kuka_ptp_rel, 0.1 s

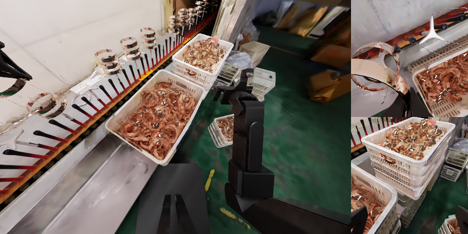R joints -3 5 -2 -120 -5 0 54, 556 -226 412, 94 1 -35, 1 -100 1, 99. L joints 57 -81 -47 107 93 58 -83, 481 475 511, 24 -8 -97, 55 -81 20, 5. Torso joints 13. Base. Camera 219 23 730, 49 -4 -87, -1 -100 4

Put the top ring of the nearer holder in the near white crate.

L: PTP_REL {A1 0.00, A2 0.15, A3 0.00, A4 0.97, A5 -0.84, A6 1.18, A7 -0.78}
L: GRIP(0.0)
